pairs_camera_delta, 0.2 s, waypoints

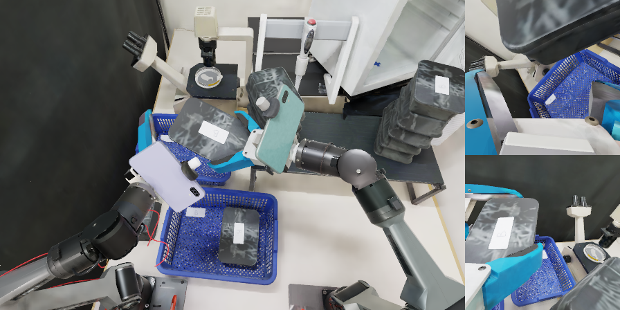R -18 -34 647, -82 -25 51, 42 -87 26, 120. L -159 -26 693, 21 -54 81, 64 71 31, 126. Camera 915, 0 -53 -85

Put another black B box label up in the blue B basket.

R: position x=+6 y=-5 z=+8 rotation rx=+20.2 ry=+10.9 rz=-16.3 grip=-18 | L: position x=+44 y=+2 z=-29 rotation rx=+12.0 ry=-3.0 rz=+16.9 grip=+1
